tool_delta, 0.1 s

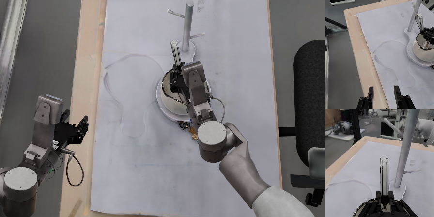R 45 1068 507, -29 35 89, 95 0 30, 15. L -206 982 336, 27 59 76, 94 0 -34, 39. Camera 1183, 0 94 34, 100 0 0

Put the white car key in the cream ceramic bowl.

R500500500500500500521 L500500500500500500501
